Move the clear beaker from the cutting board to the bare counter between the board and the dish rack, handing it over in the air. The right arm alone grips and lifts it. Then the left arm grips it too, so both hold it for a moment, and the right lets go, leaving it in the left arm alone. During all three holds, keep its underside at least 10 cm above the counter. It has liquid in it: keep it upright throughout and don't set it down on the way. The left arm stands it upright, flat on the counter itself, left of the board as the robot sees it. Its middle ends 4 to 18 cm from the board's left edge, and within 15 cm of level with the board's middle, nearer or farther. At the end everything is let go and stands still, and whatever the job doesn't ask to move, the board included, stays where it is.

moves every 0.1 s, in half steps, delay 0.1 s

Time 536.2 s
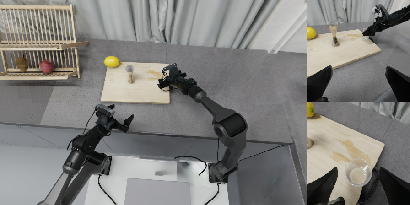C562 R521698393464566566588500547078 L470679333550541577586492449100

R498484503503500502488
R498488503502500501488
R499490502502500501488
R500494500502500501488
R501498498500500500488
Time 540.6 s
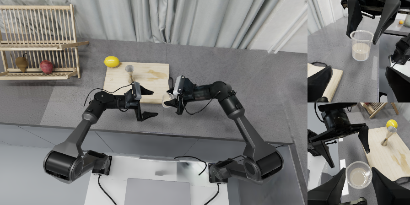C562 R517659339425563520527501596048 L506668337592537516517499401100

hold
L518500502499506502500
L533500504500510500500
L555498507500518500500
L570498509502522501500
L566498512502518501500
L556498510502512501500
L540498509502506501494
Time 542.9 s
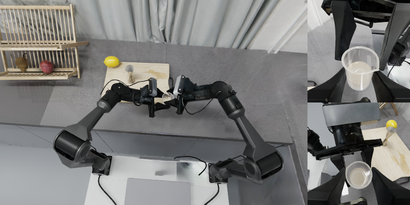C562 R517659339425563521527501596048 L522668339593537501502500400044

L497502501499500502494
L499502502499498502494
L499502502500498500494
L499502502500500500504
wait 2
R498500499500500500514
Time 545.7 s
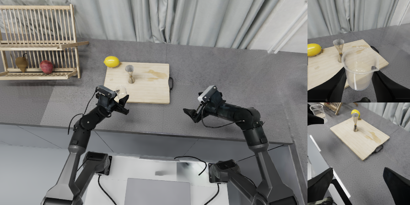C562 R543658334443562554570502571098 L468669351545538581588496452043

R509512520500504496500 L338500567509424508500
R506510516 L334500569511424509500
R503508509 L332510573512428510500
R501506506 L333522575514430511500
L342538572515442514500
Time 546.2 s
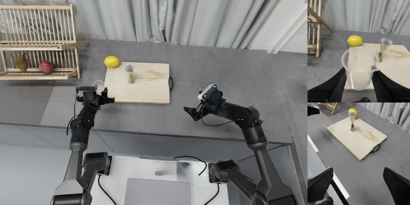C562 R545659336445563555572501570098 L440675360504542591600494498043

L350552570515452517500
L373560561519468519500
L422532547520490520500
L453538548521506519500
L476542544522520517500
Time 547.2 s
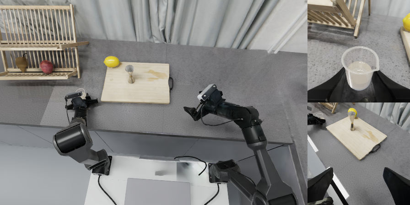C562 R545660336446563555572501570098 L407710371477542588597499526044

L531490515514522504500
L530490512511520505500
L530490509509518504500
L531490511508518503500
L532490509508516503500
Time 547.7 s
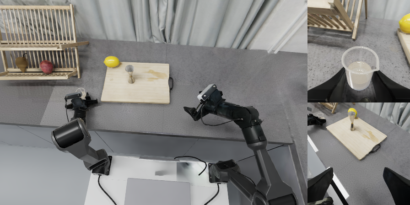C562 R545660336446563555572501570098 L407710372480538590597499523044

L532490509508516503500
L528490508508514503500
L522490507506512502500
L515490507505508503500
L508490505
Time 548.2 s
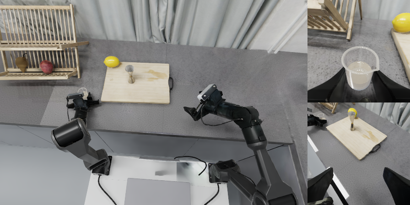C562 R545660336446563555572501570098 L410710372485537592599499517044

L502492504
L498492503
L496492502
L496492502
L496492502
L496492502
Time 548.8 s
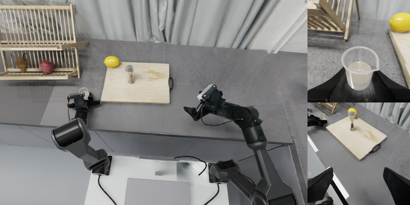C562 R545660336446563555572501570098 L411710372486536592599500515044

L496494502
L496494502
L496494502
L498494503
L499494502
L499494502
L499496502
L501496503
L499496502
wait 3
L500500500
L500502500
L500502500500500500540
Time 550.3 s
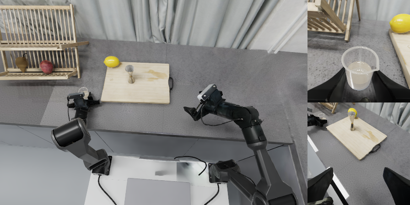C562 R545660336446563555572501570098 L410709373486536592599500516044

L500502500498500499540
L500504500498500499540
L499504497498500499525
L503494485497500498512
L503484476
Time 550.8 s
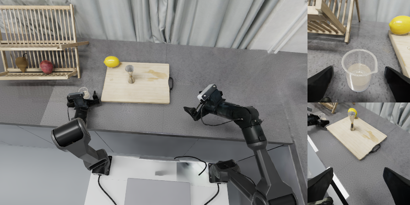C562 R545660336446563555572501570098 L410708373486534593599500515096

L509468453
L513462435
L515462422493500496500
L515464417492498497500
L513478428491498496500
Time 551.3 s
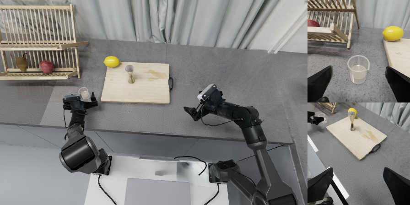C562 R545660336446563555572501570098 L412696364486531594599501514099

L508490439490496494500
L500508462490494494500
L494518480491494492500
L492522490493494493500
L488522492494492491500
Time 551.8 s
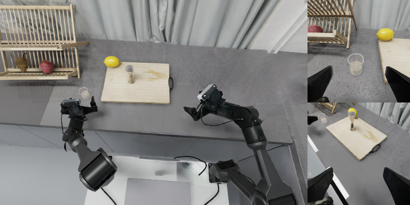C562 R545660336446563555572501570098 L415691356488532594599503511099

L485522493494490491500
L484522495494490491500
L484520495494490494500
L486518496494492494500
L489512498496494495500
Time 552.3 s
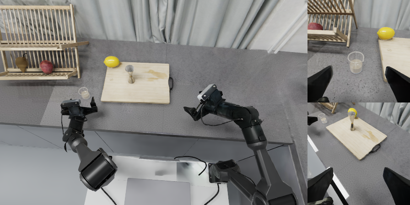C562 R545660336446563555572501570098 L415692355487533593599501513099

L494506498
hold
hold
hold
hold
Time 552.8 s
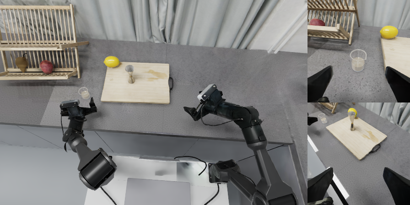C562 R545660336446563555572501570098 L414693355486535593599500515099

hold
hold
hold
hold
hold
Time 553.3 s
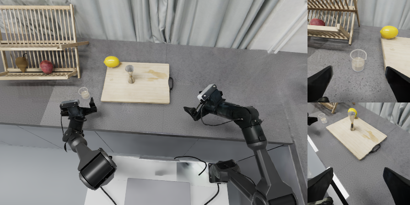C562 R545660336446563555572501570098 L414693354486535593599499516099

hold
hold
hold
hold
hold
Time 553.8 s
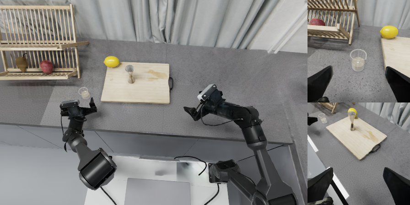C562 R545660336446563555572501570098 L414693354486535593599500515099

done
